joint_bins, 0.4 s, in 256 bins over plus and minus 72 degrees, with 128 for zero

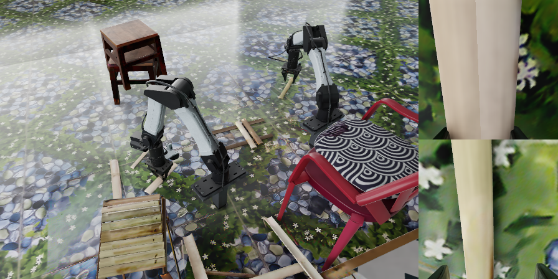R joints -31 154 118 -56 1 33, 414 -539 58, -4 -1 -100, -89 -45 4, 48. L joints 30 119 45 -17 -1 99, 231 426 49, -2 0 -100, -93 -36 2, 31. Camera -552 726 1049, 59 -41 -70, -58 -81 -1

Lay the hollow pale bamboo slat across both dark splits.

128 128 129 127 128 128 126 128 128 128 128 128 128 68
